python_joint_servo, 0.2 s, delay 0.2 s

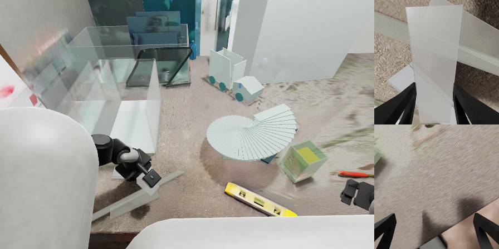R joints 37 16 57 -141 58 89 20, 270 -439 98, 35 -23 -91, -54 -84 0, 89. L joints -23 68 -51 -114 -42 -3 -62, 398 238 47, 1 -1 -100, -76 64 -1, 42. Torso joints 703. Base. Camera 65 58 650, 70 1 -71, -1 -100 -2
right.servo_j([0.643, 0.271, 1.000, -2.459, 1.010, 1.562, 0.340])
right.gripper.move(0.089)
left.servo_j([-0.394, 1.187, -0.884, -1.990, -0.731, -0.048, -1.079])
left.gripper.move(0.042)
torso.move(0.703)
base.move(0.000, 0.000, 0.000)

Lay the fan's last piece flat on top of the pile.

left.servo_j([-0.377, 1.187, -0.840, -1.975, -0.597, 0.179, -1.089])
left.gripper.move(0.028)
